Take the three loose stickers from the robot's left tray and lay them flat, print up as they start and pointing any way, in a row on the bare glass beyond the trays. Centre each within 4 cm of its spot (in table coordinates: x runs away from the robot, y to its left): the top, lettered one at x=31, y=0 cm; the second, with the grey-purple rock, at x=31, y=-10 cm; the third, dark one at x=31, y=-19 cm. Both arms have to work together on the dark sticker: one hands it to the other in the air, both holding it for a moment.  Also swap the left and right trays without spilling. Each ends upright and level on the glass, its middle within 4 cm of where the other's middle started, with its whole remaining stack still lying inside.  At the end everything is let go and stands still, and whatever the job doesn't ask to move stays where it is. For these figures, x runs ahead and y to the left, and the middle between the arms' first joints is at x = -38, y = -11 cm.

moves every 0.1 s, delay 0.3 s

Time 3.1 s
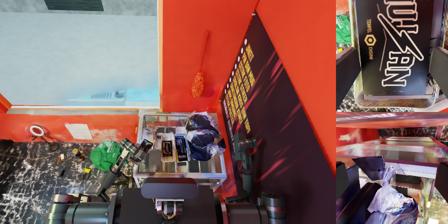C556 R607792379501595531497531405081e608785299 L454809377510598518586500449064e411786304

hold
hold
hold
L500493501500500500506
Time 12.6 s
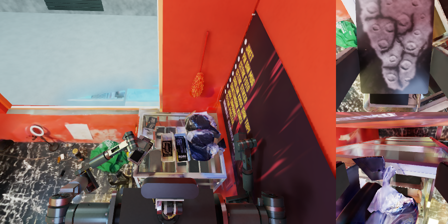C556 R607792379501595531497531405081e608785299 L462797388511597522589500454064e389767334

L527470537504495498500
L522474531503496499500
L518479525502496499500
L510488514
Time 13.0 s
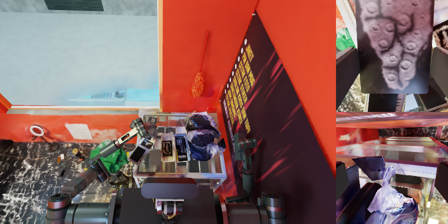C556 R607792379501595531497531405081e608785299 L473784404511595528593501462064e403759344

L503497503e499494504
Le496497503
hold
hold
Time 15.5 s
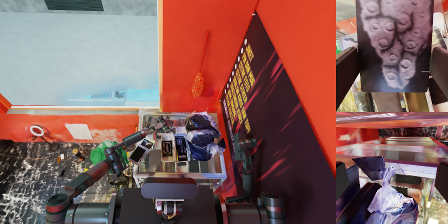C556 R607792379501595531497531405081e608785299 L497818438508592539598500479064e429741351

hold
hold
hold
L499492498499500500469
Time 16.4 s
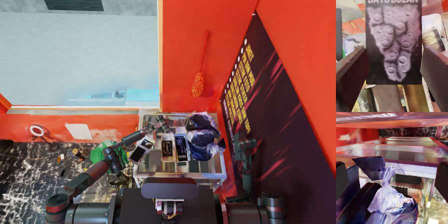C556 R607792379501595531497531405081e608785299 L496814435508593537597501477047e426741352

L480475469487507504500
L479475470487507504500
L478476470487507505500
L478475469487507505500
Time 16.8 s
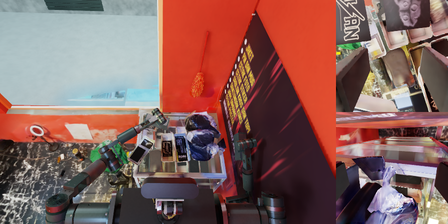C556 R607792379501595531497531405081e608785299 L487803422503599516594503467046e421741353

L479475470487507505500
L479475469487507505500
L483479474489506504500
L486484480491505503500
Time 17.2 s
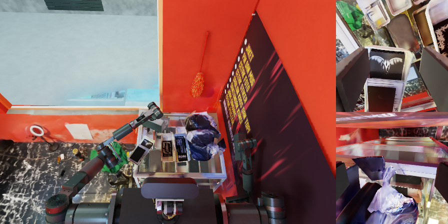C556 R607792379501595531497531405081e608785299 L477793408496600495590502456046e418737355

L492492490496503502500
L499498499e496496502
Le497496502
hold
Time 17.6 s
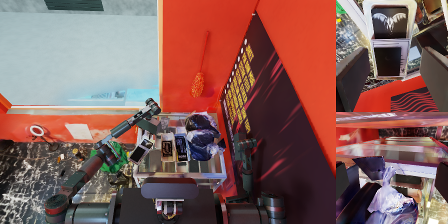C556 R607792379501595531497531405081e608785299 L470785397489597480586500449046e416735357

hold
hold
L497503498e496504499
L490513493500499500500e486514496
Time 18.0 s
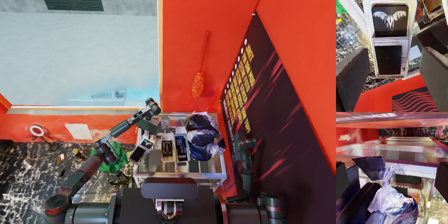C556 R607792379501595531497531405081e608785299 L470784397488597481585500448046e415735357

L482524484501498500500e474526491
L474533473e463535485
L469538463e457539479
L467537455e455539474
L469533449e457535471
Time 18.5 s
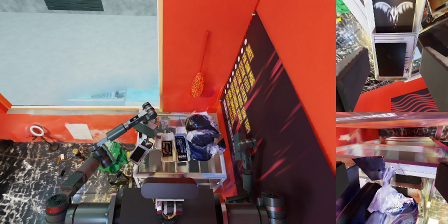C556 R607792379501595531497531405081e608785299 L464791392489598482586500449046e407742354

L473528449e462528472
L479520458498500500500e470519477
L487511473e483511486
L495504490e494504495
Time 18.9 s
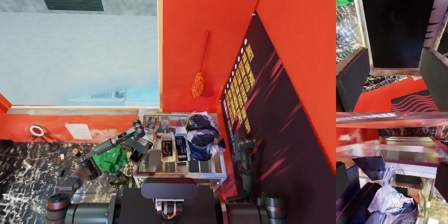C556 R607792379501595531497531405081e608785299 L451805373489598482586500450046e390756345

L499501498
hold
hold
hold
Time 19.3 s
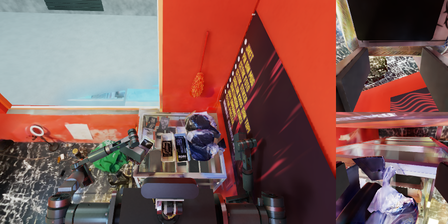C556 R607792379501595531497531405081e608785299 L447809364489597480586499450046e383761339

L501504502500502500500
L502508503
L503505506501501499500e511511493
L505501509502501498500e514513492
L508501509502500498500
L507500510503500499500
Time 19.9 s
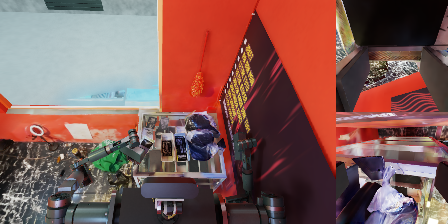C556 R607792379501595531497531405081e608785299 L447811365489598481586500448046e383762339

L506500510503500499500
L506500510503500498500e511508495
L506500510503500498500e512509493
L507501509502500498500
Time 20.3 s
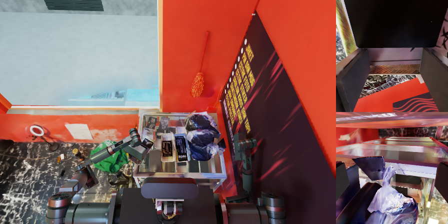C556 R607792379501595531497531405081e608785299 L450811369491598485585500447046e387764337

L507500510502500498500
L507500510503500498500
L506500510503500499500e508504497
L506500510503500499500e510505497
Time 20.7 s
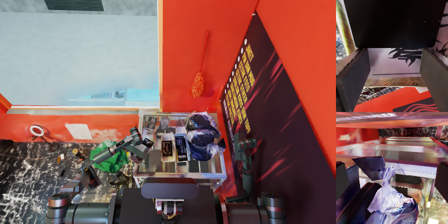C556 R607792379501595531497531405081e608785299 L452811374494599489585499447046e390766336

L505500505
L503501505501500499500
L504501508502500498500
L504500506
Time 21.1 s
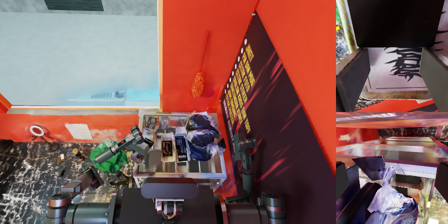C556 R607792379501595531497531405081e608785299 L455811378496600494585500448046e393767336

L501496502505500497519e498509490
L500493500510500494519e489514482
L501496499511500493518
L500498500512500493514
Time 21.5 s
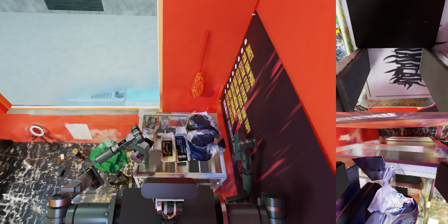C556 R607792379501595531497531405081e608785299 L456811381498600497585500448053e392767335

L500500501508501495500
L501500502505501497500
L502499504504500498500e502508490
L502500503503500498500e505508490
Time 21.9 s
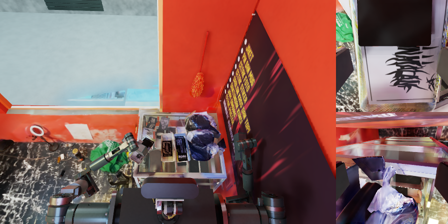C556 R607792379501595531497531405081e608785299 L457809381509599514585499448078e387772328

L503500503503500498500
L502500503503500498500
hold
L501500501
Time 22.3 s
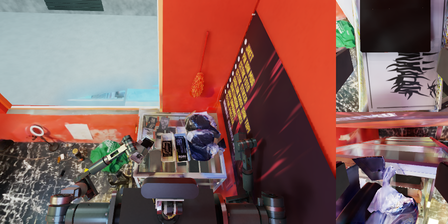C556 R607792379501595531497531405081e608785299 L458809383512597520585500448078e386775325

L501499502
L501500502e507504497
L502500502e508504496
L503500501
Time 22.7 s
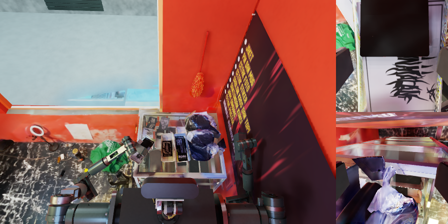C556 R607792379501595531497531405081e608785299 L458808384514597522585500448078e386775324

L501500502
L501500502
L501500502
L501500502
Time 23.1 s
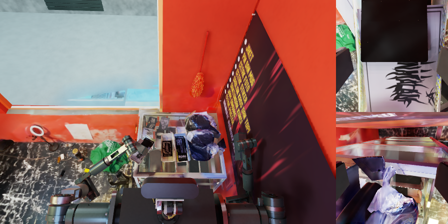C556 R607792379501595531497531405081e608785299 L459808385514597522585500448078e388776323

L501500502
L502499502
L502498502e507502499
L501498501e506502498
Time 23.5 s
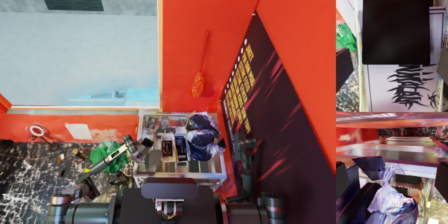C556 R607792379501595531497531405081e608785299 L459809386513597522585500448078e388776323

hold
hold
hold
L501503502
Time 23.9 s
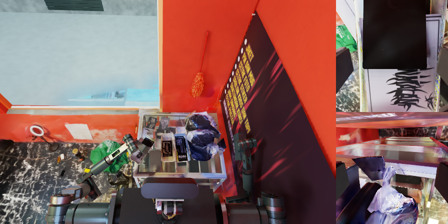C556 R607792379501595531497531405081e608785299 L460808387514597522585500448078e390776324

L502506504
L501504502500500500486
L500501500500500500486
L500500500500500500495
hold
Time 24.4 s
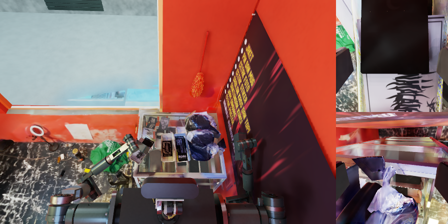C556 R607792379501595531497531405081e608785299 L460809387514597522585500448074e390776324

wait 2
L500501500
L500503501
L500502500500500500493
L500501499500500500493
hold
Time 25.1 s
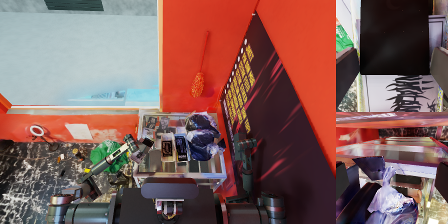C556 R607792379501595531497531405081e608785299 L460809387514597522585499448065e390776323

hold
hold
L500492500500500500506
L500483500
L503483501501503500500
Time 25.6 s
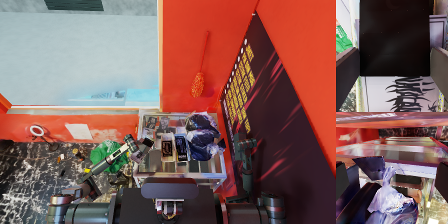C556 R607792379501595531497531405081e608785299 L460810387514597522585499448062e390776323

L505486501501505499500
L507491501501511498500
L508495501501516498500
L508497501502517498500
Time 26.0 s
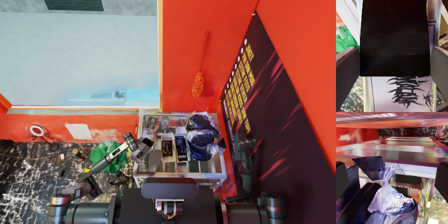C556 R607792379501595531497531405081e608785299 L460805387514597522584500447062e391775325

L509497501502517498500
L509498501501517498500
L509497501501516498500
L508497501502516498500
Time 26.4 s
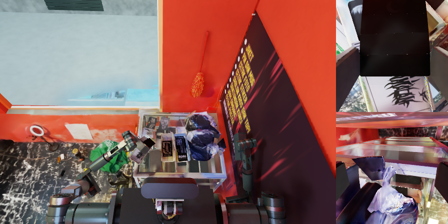C556 R607792379501595531497531405081e608785299 L465802387523595519568499427062e388773328

L509497501502517498500
L509498501501517498500
L509498501501517497500
L508497501501517498500
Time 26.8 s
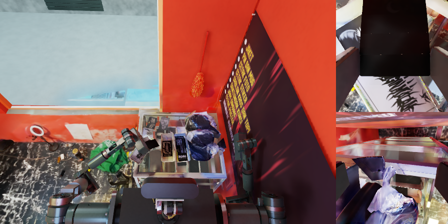C556 R607792379501595531497531405081e608785299 L469801387531594514546498411062e386770331

L509497501502517498500
L510497501502517497500
L508497501501517498500
L509496501501516498500
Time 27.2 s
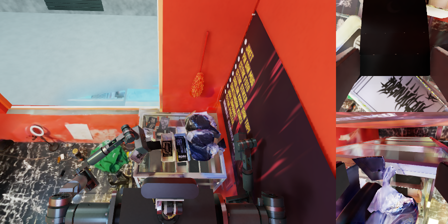C556 R607792379501595531497531405081e608785299 L473800387537593507521499402062e385767334

L510495502501517498500
L510494501500517499500
L510493501499517499500
L510493501499517499500
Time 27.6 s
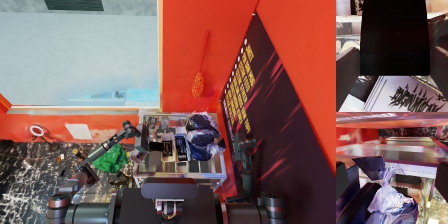C556 R607792379501595531497531405081e608785299 L477799387541591498494500400062e386763338

L509494502500517499500
L510493502500517499500
L510493501500517499500
L510493501500517499500
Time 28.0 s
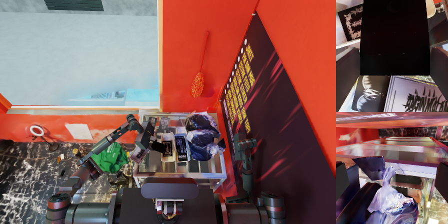C556 R607792379501595531497531405081e608785299 L481796387541590486467500405062e391757344

L509494501499517499500
L510493501499517499500
L510493501500517499500
L511493501500517499500
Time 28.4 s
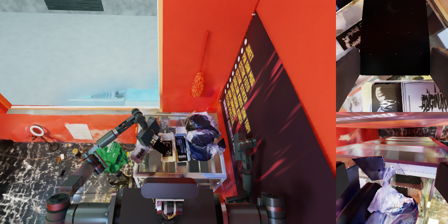C556 R607792379501595531497531405081e608785299 L485794387537590475443500418062e399750350

L510493501499517499500
L510493501499517499500
L511493501500517499500
L507495500500509499500e513483505
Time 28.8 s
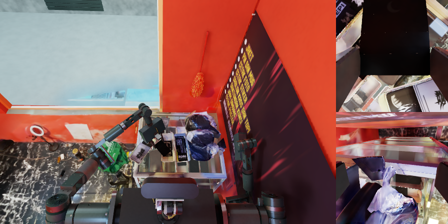C556 R607792379501595531497531405081e608785299 L489791387530589465423500436062e408742354

L503498500e501492503
hold
hold
hold
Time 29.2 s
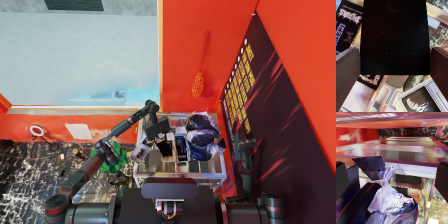C556 R607792379501595531497531405081e608785299 L493789387524588459412501452062e417734357

R495500498500497500500e497500500
R482501492498490499500e488501499
R466500486497482497500e478502500
R454498481497475497500e470502498
R448495477497472498500e465501498
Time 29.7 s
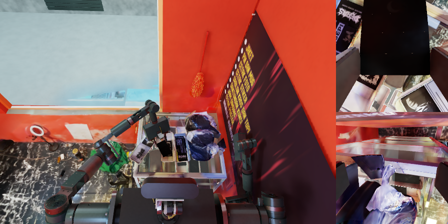C556 R605792378500595530502530405081e606785299 L493789387524588459412501452062e416734357

R449492476498472498500e464499497
R456491478499474499500e468498497
R465492482499480500500e474498497
R478495489499488500500e484498499
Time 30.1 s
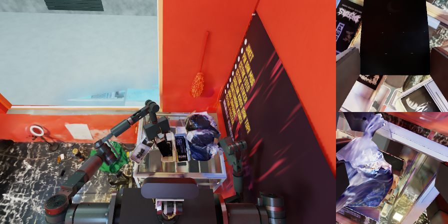C556 R586790370494597524539525411081e595786299 L493789387524588459413501452062e416734357

R491498496500495500500e494499499
hold
hold
hold
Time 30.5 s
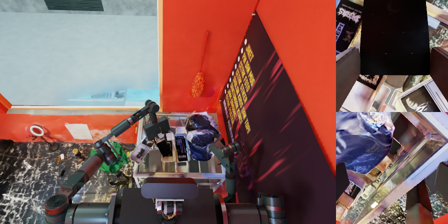C556 R574788363489597521560523424081e585785298 L493789387524588459413501452062e416734357

hold
R496500503501498499500e500500500
R483498511505490497500e499499501
R466496520510479495500e498498502
R449496525514471492500e497498502
R435495524517465490500e496498502
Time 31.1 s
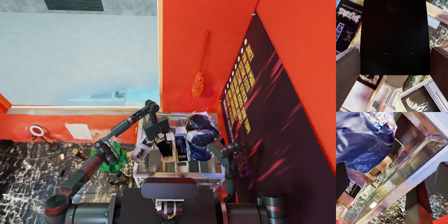C556 R572787365489597523564524427081e585785298 L493789387524588459413501452062e416734357

R422495519519461489500e495497503
R416495511520460489500e494497503
R416497501519460488500e494497502
R420500493517463489500e494497503
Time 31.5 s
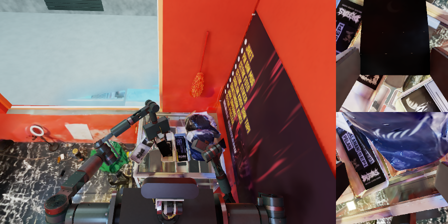C556 R547785375487591540592526471081e583784299 L493789387524588459413501452062e416734357

R430501487515469491500e495498502
R448501487512477493500e496499500
R469502490507486495500e497499500
R489501496503495498500e500500500
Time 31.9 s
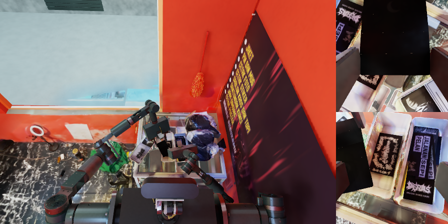C556 R512784376474581553594509532081e581783300 L493789387524588459413501452062e416734357

R498500499
hold
hold
hold
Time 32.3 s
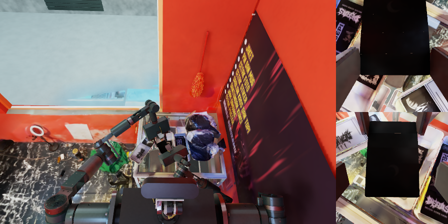C556 R500784373469577555587500549081e580783300 L493789387524588459413501452062e416734357

L499493500
L499486501
L499483501
L499483501
L500491501
L500498501
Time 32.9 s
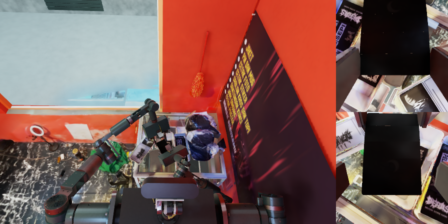C556 R500784373469577555587500549081e580783300 L492786387524588459413501451062e416732358

hold
hold
R500500500500500500477
R500500500500500500477
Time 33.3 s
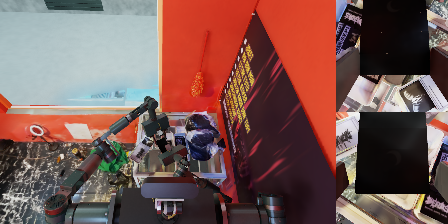C556 R500784373469577555587500549081e580783300 L492782388524588460413501451062e416731358

R500500500500500500492
hold
hold
hold
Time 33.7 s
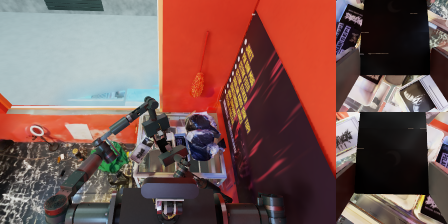C556 R500784373469577555587500549062e580783300 L492782388524588460413501451062e416731358

R500500500500500500506
hold
hold
hold
L500500500500500500514
L500500500500500500513
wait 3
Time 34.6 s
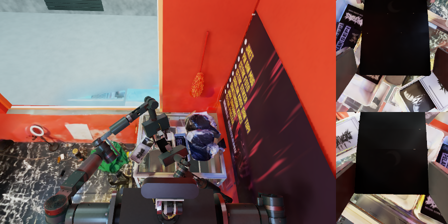C556 R500784373469577555587500549062e580783300 L492782388524588460413501451073e416730358

hold
L497491504
L495482508
L490482505503494501460
L485485501505488502460
L482488497506485503460
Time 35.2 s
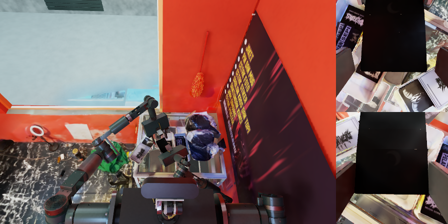C556 R500784373469577555587500549062e580783300 L491780389524588459413501451075e415730359

L481489496506484503474
L481489496506484503492
L480489496507484503500
L489494498504491501500
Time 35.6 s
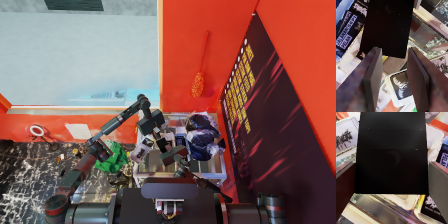C556 R500784373469577555587500549062e580783300 L485772389528592471423502436019e405732359

L498499499
hold
hold
hold
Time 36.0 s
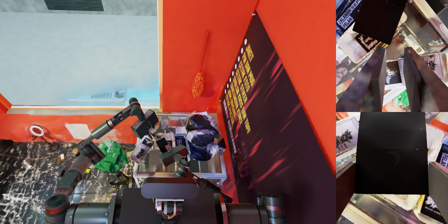C556 R500784373469577555587500549062e580783300 L479769388529594482436505423015e395736357

L495506500e494505497
L481523497501497500500e479517489
L465543490502494500500e460532478
L452556480502493501500e447539466
L447559468501494502500e441537457
L447556458500495502500e441531451
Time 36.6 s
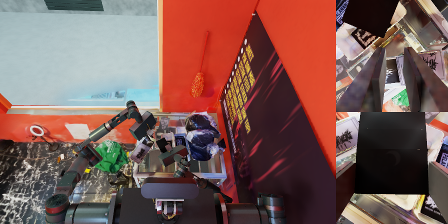C556 R500784373469577555587500549062e580783300 L474775387530594485438507422015e388741353

L454545455501496502500e447522451
L465532458e458512460
L479517472e475505475
L491507489e490502490
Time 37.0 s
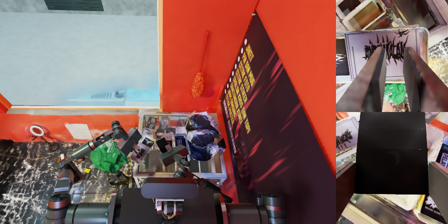C556 R500784373469577555587500549062e580783300 L453798374530595491445509417015e366755337

L499502498
hold
hold
hold
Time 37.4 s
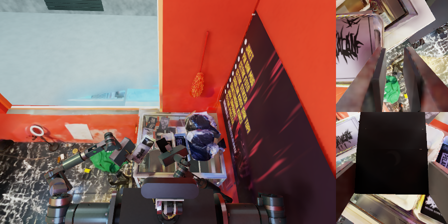C556 R500784373469577555587500549062e580782300 L445805364529595490446508416015e356757327

R498502502e500499503
R493507507499501499500e499496511
R488514514498504498500e497491521
R486518521497506497500e496486529
R488522529497509496500e495482535
R492524538499512496500e495477539
